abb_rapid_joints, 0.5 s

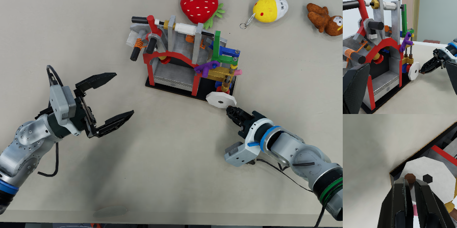R joints -53 -79 71 -4 -42 -11 4, 326 -182 40, 67 44 -60, 13 72 68, 11. L joints -17 62 -16 -14 -59 -6 -30, 307 54 178, 45 -89 11, -89 -45 1, 81. Camera 80 -42 663, 36 0 -93, 0 -100 0
T_ROB_R: MoveAbsJ [-52.9,-79.2,70.7,-3.7,-42.0,-11.2,4.1], vmax, fine, tool0;
T_ROB_R: g_MoveTo 10.6;
T_ROB_L: MoveAbsJ [-16.9,61.5,-15.6,-13.6,-58.6,-5.5,-30.3], vmax, fine, tool0;
T_ROB_L: g_MoveTo 81.3;

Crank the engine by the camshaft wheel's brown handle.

T_ROB_R: MoveAbsJ [-52.7,-78.3,71.1,-2.9,-42.6,-11.0,3.0], vmax, fine, tool0;
T_ROB_R: g_MoveTo 0.0;
T_ROB_L: g_MoveTo 82.0;
